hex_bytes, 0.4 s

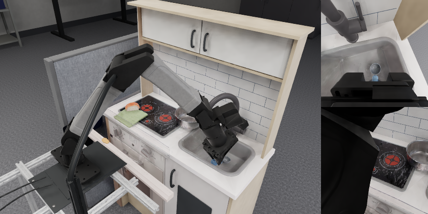R 196 635 649, 45 85 27, 52 0 -85, 16. Camera 682, 0 54 84, 100 0 0

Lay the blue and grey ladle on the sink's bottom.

7F87F98BE8367F07CBFFF
